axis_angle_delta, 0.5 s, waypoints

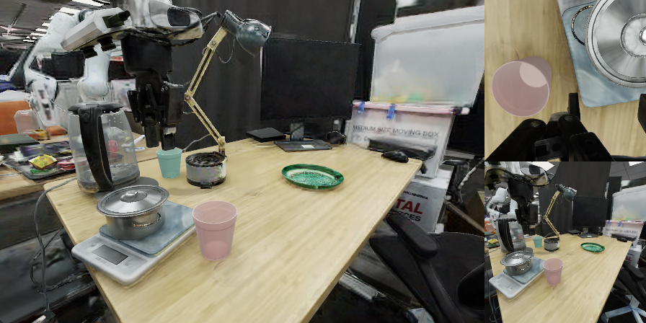R 410 -126 190, -4 -9 -99, 25 96 -10, 49. Camera 111 -432 293, 85 42 -32, 44 -90 2

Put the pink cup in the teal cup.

position: 1.4 -6.0 -6.9; rotation: -0.96 -0.01 0.28 3.1; gripper: 4.2
